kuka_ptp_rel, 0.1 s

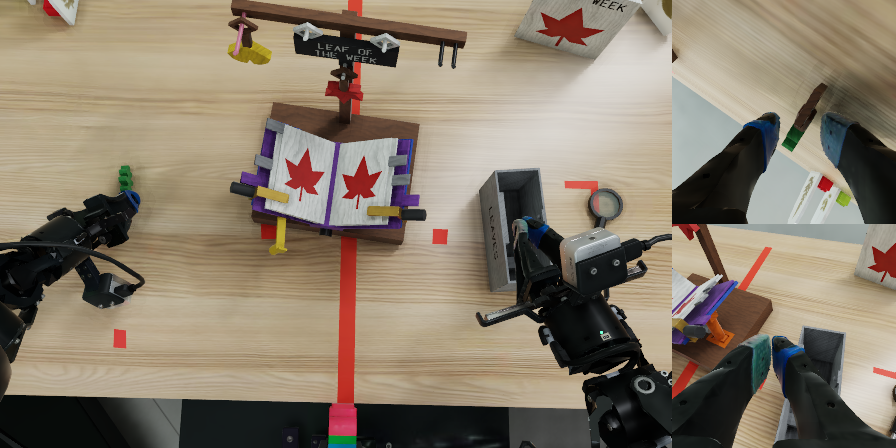R joints -23 62 -27 110 52 -12 12, 276 -177 181, 87 32 -38, 32 -95 -7, 0. L joints -28 -43 68 33 74 29 -15, 334 275 21, 62 -36 -69, -13 82 -55, 27. Camera 132 7 822, 22 0 -98, 1 -100 0

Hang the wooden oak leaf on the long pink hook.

L: PTP_REL {A1 0.02, A2 -0.14, A3 0.04, A4 0.26, A5 -0.18, A6 0.02, A7 0.12}
L: GRIP(0.0)
